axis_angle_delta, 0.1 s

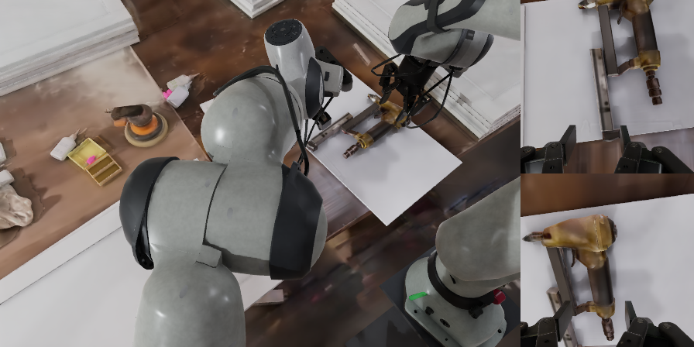R 394 -471 125, 0 21 -98, -100 2 0, 61. L 481 -296 117, -3 -33 -94, -100 3 2, 51. Camera 17 175 962, 42 -27 -87, -55 -84 0

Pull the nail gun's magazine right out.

right position: 0.2 -0.1 -0.1; rotation: -0.66 -0.25 -0.71 0.2; gripper: 6.0
left position: 0.0 0.0 0.0; gripper: 5.2
